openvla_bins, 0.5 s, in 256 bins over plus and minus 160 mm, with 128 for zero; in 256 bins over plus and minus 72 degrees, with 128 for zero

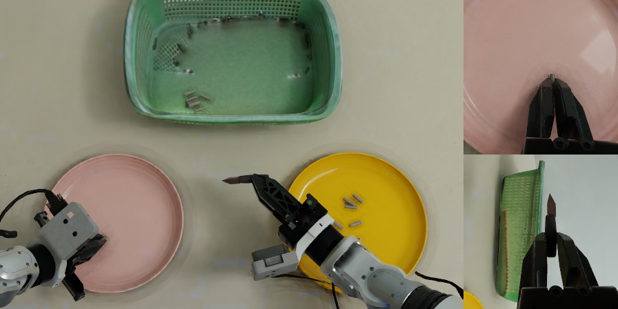R 35 37 856, -70 -66 26, -1 -36 -93, 11. L -185 120 916, 52 -15 84, 63 73 -26, 4. Camera 927, 0 -30 -95

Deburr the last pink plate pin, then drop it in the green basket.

128 128 128 128 128 128 0 143 114 108 139 125 137 0
